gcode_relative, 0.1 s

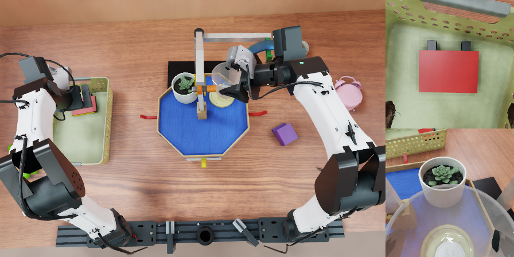R 396 -62 218, 21 80 -56, 96 -27 -3, 77. L 397 405 102, 36 5 -93, 18 -98 2, 93. Camera 33 31 895, 32 0 -95, -2 -100 -1

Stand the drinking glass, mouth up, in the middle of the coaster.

T1 G91 G1 X0.0 Y0.0 Z0.0 A0.0 B0.0 C0.0 S35.3
T2 G91 G1 X-0.5 Y-0.2 Z-0.4 A-0.2 B0.2 C0.1 S93.6
